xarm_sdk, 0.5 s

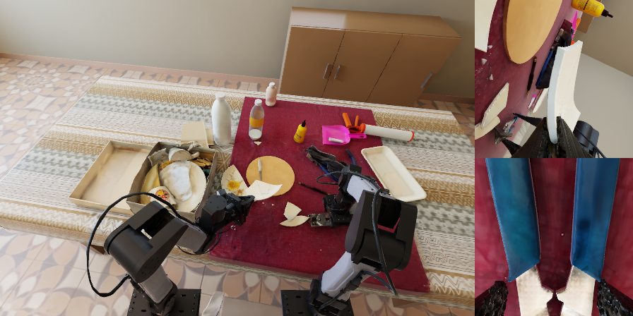R 274 -335 21, 1 -2 -100, -100 -8 -1, 65. L 308 -36 99, 65 -71 -26, 43 7 90, 7. Camera -90 16 820, 63 0 -78, 1 -100 1
right.set_servo_cartesian([274.2, -334.8, 21.3, -179.3, -1.0, -85.7])
right.set_gripper_position(584)
left.set_servo_cartesian([308.2, -35.7, 99.0, 106.0, 20.7, 48.1])
left.set_gripper_position(67)

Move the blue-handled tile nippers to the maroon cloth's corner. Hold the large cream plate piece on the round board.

right.set_servo_cartesian([273.9, -332.3, 16.9, -179.8, -0.5, -85.4])
right.set_gripper_position(211)
left.set_gripper_position(0)
